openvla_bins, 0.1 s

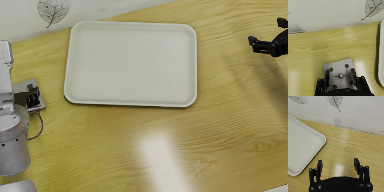R 251 -127 827, -47 -37 80, 82 -51 25, 71. L -272 -8 898, -21 -35 91, 97 -20 15, 47. Camera 885, 0 -38 -92

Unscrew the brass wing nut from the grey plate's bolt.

128 128 128 128 128 128 255 127 129 130 128 127 128 168
